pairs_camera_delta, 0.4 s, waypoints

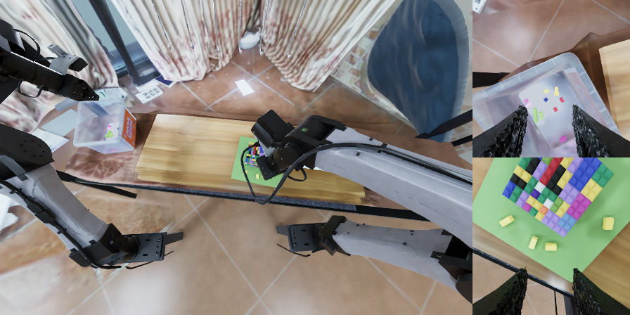R 109 39 496, -6 28 96, 92 -35 17, 44. L -514 -217 517, 12 2 99, 95 29 -12, 44. Camera 555, 2 -40 -92

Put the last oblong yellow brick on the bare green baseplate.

R: position x=+1 y=-2 z=-7 rotation rx=+0.6 ry=-0.8 rz=+0.3 grip=+1 | L: position x=+1 y=+0 z=-3 rotation rx=-0.3 ry=+0.0 rz=+0.1 grip=+1
